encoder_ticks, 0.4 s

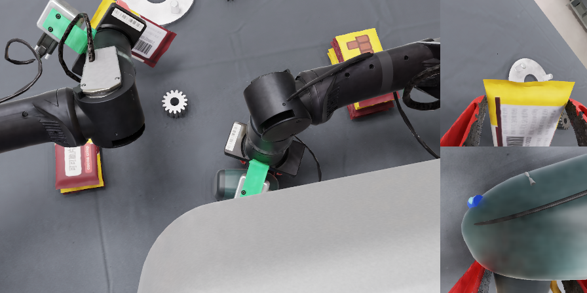R joints 15 163 -68 -26 -91 -54, 333 -53 25, -4 2 -100, 51 86 0, 50. L joints -21 151 -63 76 88 -135, 548 132 154, 81 1 -59, 42 -71 57, 65. Camera 156 57 785, 27 -6 -96, -22 -98 0
2218,3901,1277,1754,1009,1434,50,1810,3764,1326,2916,3053,510,65

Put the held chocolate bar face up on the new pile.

2285,3893,1331,1816,1006,1484,88,1761,3723,1341,2792,2939,567,25
